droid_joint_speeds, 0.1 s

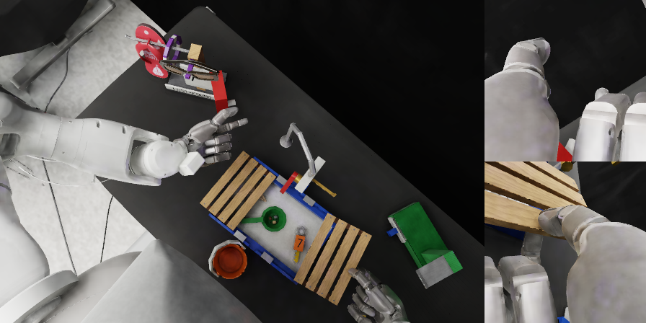R joints 83 -69 -25 92 6 10 -19, 387 -204 123, 3 99 -15, -15 15 98, 3, tips -36 -93 189, -34 -102 189, -19 -80 96, 0 -82 92, 20 -87 81. L joints 65 -70 -10 112 57 -6 29, 457 217 195, 88 -39 28, 20 -24 -95, 65, tips -51 65 200, -50 140 200, -17 78 100, 1 80 93, 21 83 84. Camera 261 25 998, 15 14 -98, 68 -73 0

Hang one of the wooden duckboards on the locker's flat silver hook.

[0.19, -0.13, 0.01, 0.16, -0.42, -0.07, -0.11, 1.00, 0.000, 0.000, 0.000, 0.000, 0.000, 0.000, 0.000, 0.000, 0.000, 0.000, 0.000, 0.000, 0.000, 0.000, 0.000, -0.51, -0.06, 0.50, -0.02, -0.61, 0.11, -0.13, 0.31, 0.000, 0.000, 0.000, 0.000, 0.000, 0.000, 0.000, 0.000, 0.000, 0.000, 0.000, 0.000, 0.000, 0.000, 0.000]
